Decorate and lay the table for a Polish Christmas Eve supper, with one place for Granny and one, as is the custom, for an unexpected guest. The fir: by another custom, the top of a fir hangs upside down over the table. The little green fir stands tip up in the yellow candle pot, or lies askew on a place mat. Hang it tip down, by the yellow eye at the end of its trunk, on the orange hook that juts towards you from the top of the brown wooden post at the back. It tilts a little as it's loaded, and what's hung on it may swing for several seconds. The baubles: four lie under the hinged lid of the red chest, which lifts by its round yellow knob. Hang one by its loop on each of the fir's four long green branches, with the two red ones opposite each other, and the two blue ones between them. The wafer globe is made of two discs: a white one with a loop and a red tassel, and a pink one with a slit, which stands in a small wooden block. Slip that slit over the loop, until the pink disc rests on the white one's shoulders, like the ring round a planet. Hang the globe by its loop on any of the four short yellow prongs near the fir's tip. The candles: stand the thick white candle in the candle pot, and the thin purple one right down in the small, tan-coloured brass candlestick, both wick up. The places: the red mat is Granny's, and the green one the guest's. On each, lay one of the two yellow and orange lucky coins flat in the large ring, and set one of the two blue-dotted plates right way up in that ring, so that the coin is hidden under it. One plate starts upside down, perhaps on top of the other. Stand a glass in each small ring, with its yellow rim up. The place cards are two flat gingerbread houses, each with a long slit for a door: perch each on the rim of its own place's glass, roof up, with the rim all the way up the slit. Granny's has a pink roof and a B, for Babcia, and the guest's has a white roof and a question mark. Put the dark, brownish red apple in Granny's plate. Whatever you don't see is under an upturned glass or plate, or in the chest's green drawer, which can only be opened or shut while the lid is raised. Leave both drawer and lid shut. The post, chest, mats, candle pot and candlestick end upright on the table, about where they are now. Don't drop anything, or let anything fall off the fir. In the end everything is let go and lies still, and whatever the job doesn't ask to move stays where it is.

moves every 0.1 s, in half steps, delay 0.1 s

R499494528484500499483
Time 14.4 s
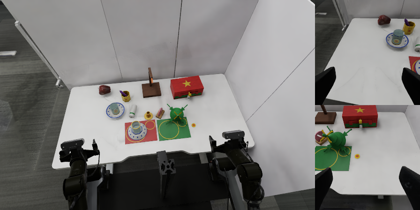C557 R570688328490554583599500513100 L411686319471553580595508529100

R500486554468498499483
R478486599458492494468
R478486583472496493475
R484492551490500492488
R469494569485498485500
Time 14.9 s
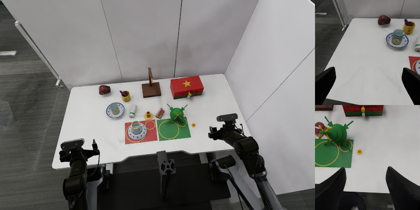C557 R567687339488572569599501517060 L411686319471553580595508529100

R432508595479496477481
R401520614479492471481
R375536601487486471477
R364548588493482472485
R357560564499480474493
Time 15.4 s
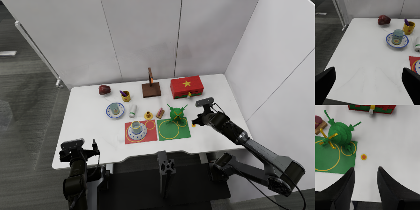C557 R547694358498583556596485525028 L411686319471553580595508529100

R356566548501480476500
R387556527503484484500
R415540516504486490500
R454520510504492494500
R478506507504496496500
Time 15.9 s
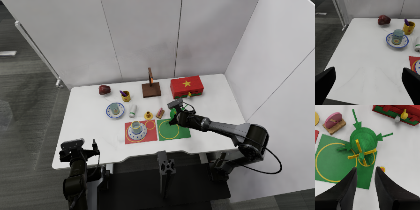C557 R526706363503584555590474536028 L411686319471553580595508529100

R492500506
R496498506
R496498506
R496500504
hold
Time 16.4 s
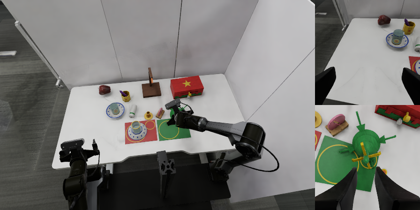C557 R525706364503583556589473536028 L411686319471553580595508529100

hold
hold
hold
R501512512
R503526522
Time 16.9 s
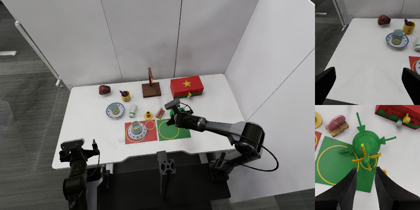C557 R525706364503583556589472536028 L411686319471553580595508529100

R503534526
R505536526
R507536518
R509532514
R510528510
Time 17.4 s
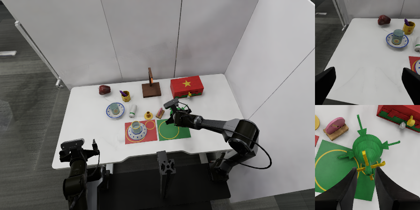C557 R524712369502582557589472537028 L411686319471553580595508529100

R510524508
R510518504
R510512500
R510510498
R510510498
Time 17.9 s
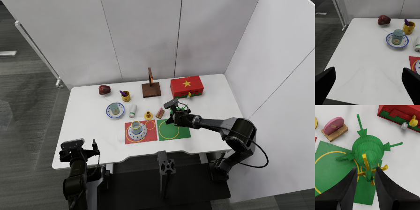C557 R524714370502582557589472537028 L411686319471553580595508529100

R510508498
R510508498
R508508498
R506504498
hold
hold
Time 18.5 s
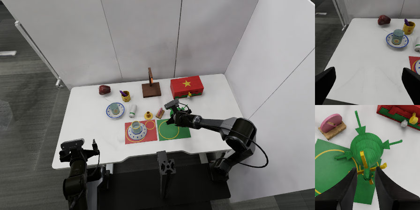C557 R525715370503583556589472536028 L411686319471553580595508529100

hold
hold
R500500500500502500472
R500500500500502500472
R500498500500502500487
R498500500500500500490
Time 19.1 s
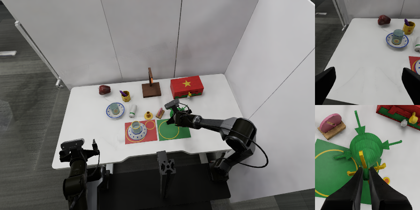C557 R525715370503583556589472536011 L411686319471553580595508529100

R500500500500500500490
R498500500500500500490
R500480500 L513486515501500486495
R500462500 L527472529503502472495
R496432492496502506490 L549446562505502444488
R497406486493504512490 L566424589507500424491
R477392469481508527490 L575416613506496412487
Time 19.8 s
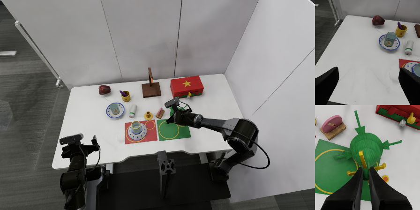C557 R524708369502584554590475535011 L417680326484558580595486529086

R460392456468510541490 L575416623504494408490
R432400465460506552490 L564424631500488406487
R409406480457502558490 L558430635498482406491
R389410513463496564490 L552442642496478408487
R378416537467494567490 L547450646492478410491
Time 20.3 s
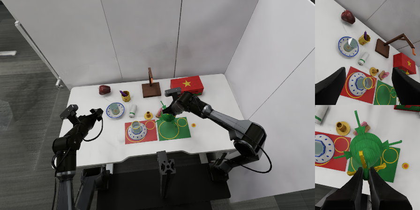C557 R511689364475592531594515530011 L429666352516559579565434537064

R379422565471494569490 L541464652490476411489
R380424583475494571490 L537474654488474413493
R391430599481496573490 L529488651486472417500
R401432606485496573490 L523498647484470421500
R417436606487500575490 L517506615487476437500
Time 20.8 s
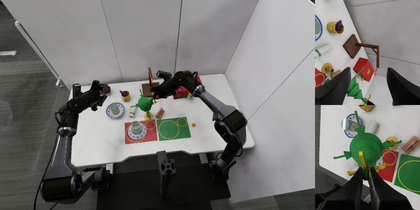C557 R489678382436576513576561522011 L435663383535554577511416554053

R429438603487502575490 L512502583492482454500
R440438587485506577490 L508498546497490474500
R447434576483508577490 L505496524501494488500
R454430546481506573490 L503494512
R457426524479506569490 L504496510
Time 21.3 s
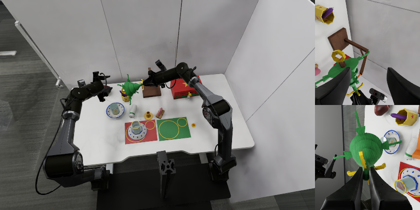C557 R477673399408539506540592506011 L436664392538550578490418557053

R466430502484504555490 L502496508
R474440491486502541490 L502496508
R486458491493500526490 L502498506
R492468494499500516490 L502500504
R494474494502500510490
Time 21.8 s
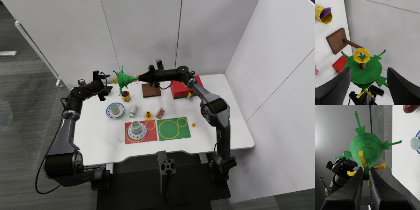C557 R473666400402517507517598494011 L437664393538549578490418556053

R494478494504500508490
R494478494504500506490
R494476494504500506490
R496478494504500506490
R498480496
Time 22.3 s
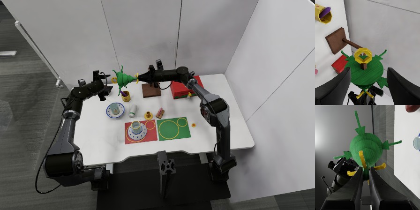C557 R472666400401515507515599494011 L437664393538549578489418556053

R500486498
R500490498
R500496498
hold
hold
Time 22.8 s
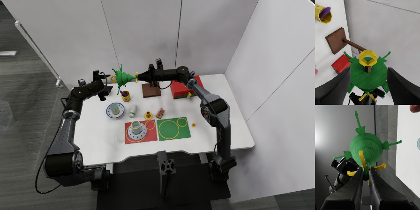C557 R472664400401514507513599496011 L437664393538549578489418556053

hold
hold
L504504510498502500500
L505508520496502498500
L509514528
L513516531
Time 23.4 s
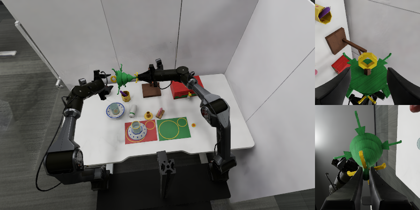C557 R472664400401514507513599496011 L437665396539550577489419558053

L515516529
L513512529
L509510524
L507510522
L505508516
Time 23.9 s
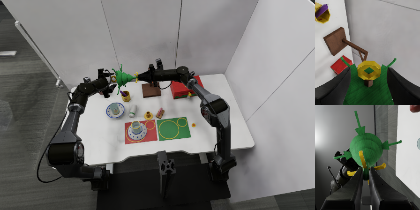C557 R472664400401514507513599496011 L440669401539551577489420559053

L505506512
L504500508
L502498504
L500496502
L500496500
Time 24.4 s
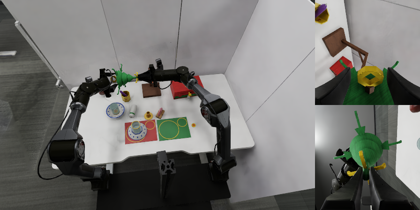C557 R472664400401514507513599496011 L441671403539550577489420558053

L500496500502500500460
L500496500502500500460
L500496500500502500462
L500498500500502500467
L500498498500502500467
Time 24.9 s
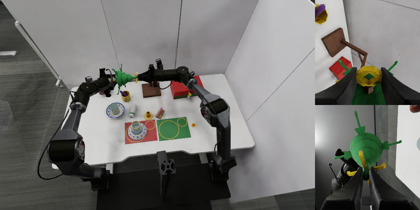C557 R472664400401514507513599496011 L440670403539550577489419558034

L500500498500500500467
hold
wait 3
R500500500498498500520
R500500500498498500520
R500500500500500500515
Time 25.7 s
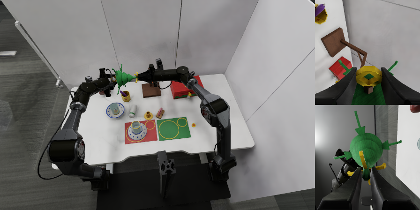C557 R472663400401513507513599495028 L441670403539550577489419558034

hold
R502504500
R500506500
R500504500
R520502499
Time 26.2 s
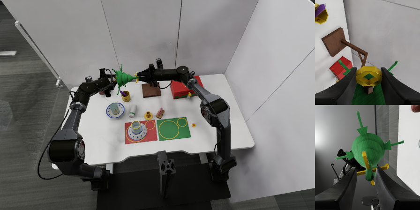C557 R472663400401513507513599495029 L441670403539550577489419558034

R540500498
R568498495506500494500
R592496498514502491500
R604500497541506476500 L495492480497504512490
R604506493564510463500 L490488460497506522490
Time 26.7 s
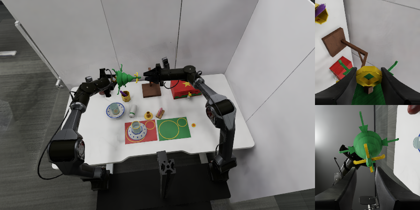C557 R485661398402516509517599504029 L440671403539551577491419558034

R607512489576510451500 L507500438490516540490
R609516491581510446500 L525514427486522553490
R614518493581510442500 L545538434483530561490
R619522491581508440500 L549548444483532565490
R621524487577506437500 L552550460489532566490
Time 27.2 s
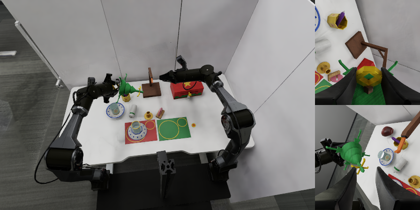C557 R506661392412539527547571552029 L446675390530570565529428564034

R621524485575504435500 L555550468493532566490
R619522483569502433500 L559546485499530566490
R617522481565500433500 L560546495503530568490
R593518486550500446500 L566538507509530568490
R572516493536500458500 L571524515517530567490
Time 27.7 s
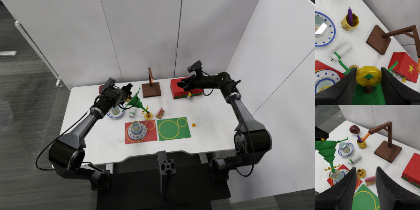C557 R528664386431554548564514576029 L460685385509580559572454552034

R542512502519502477500 L579510528527530563490
R526510507509504488500 L585502534533528562490
R516508511504506494500 L588492544539526558490
R512508511502506496500 L590486550546522556490
R512506511502506498500 L585476564552516552490
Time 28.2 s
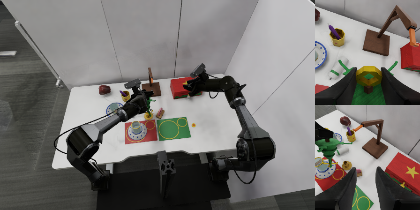C557 R532665385436556552563502577029 L479688390493566575594481527034

R510506508500506498500 L581472576558512547490
R508504506 L553470570551506534490
R506502504 L531472561541500524490
R504502504 L510474537525498513490
L501478520516496507490
